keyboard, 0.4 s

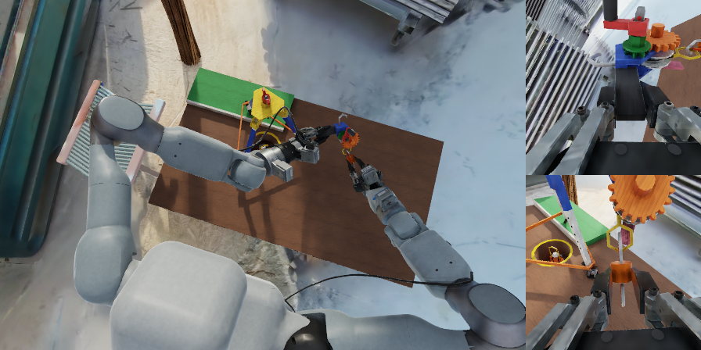R 284 1164 335, -33 49 81, 86 -20 47, 22. L 198 1079 400, 81 29 51, 13 76 -64, 24. Camera 1541, 0 97 24, 100 0 0

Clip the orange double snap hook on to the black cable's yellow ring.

R> d3 f11 s1 x22 L> x24
